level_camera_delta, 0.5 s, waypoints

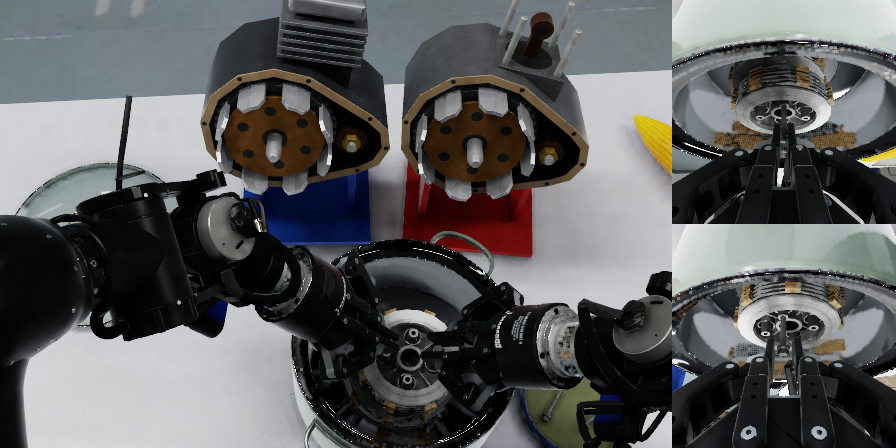R 105 772 257, -57 79 24, -39 0 -92, 20. L 52 772 266, 61 79 -7, 12 0 99, 9. Camera 902, 0 89 46, 100 0 0

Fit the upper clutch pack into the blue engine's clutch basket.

R500501500499494500480 L500500500500500500491
